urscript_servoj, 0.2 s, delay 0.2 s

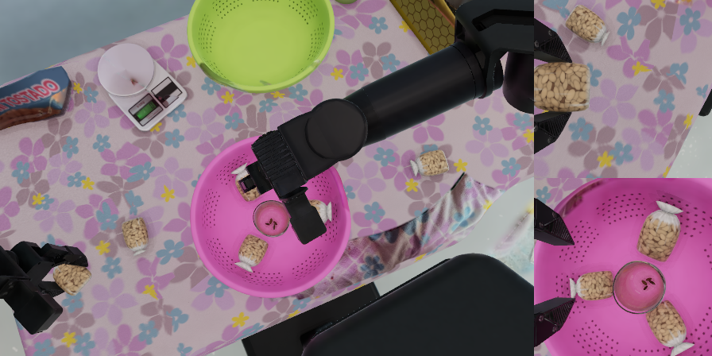R joints 100 -152 -74 -112 34 -4 73, 337 3 158, 17 5 -98, -11 99 3, 65. L joints 65 111 30 -83 -22 -49 -39, 302 444 135, -15 -8 -98, -47 88 0, 58. Camera 196 57 951, 17 -7 -98, -38 -92 0
servoj([1.7537, -2.6558, -1.2986, -1.9586, 0.5861, -0.0730, 1.2664]) # right
rq_move(93) # right
servoj([1.1378, 1.9343, 0.5255, -1.4409, -0.3763, -0.8526, -0.6805]) # left
rq_move(111) # left

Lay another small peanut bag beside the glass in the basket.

servoj([1.6501, -2.4779, -1.1549, -2.0575, 0.3182, 0.2098, 1.0733]) # right
servoj([1.1370, 1.9335, 0.5255, -1.4409, -0.3763, -0.8528, -0.6805]) # left
rq_move(148) # left
